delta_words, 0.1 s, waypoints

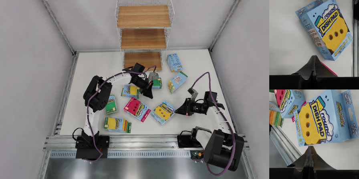R 222 846 324, -78 50 39, 62 72 31, 0. L 78 853 427, 80 52 -30, 5 -55 -83, 0. Camera 939, -3 87 49, 100 4 0

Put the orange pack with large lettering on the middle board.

R left 7 down 1 near 13 tipaway 1 ccw 3 tipleft 3 L right 14 up 6 near 14 tipnear 2 cw 6 tipright 2
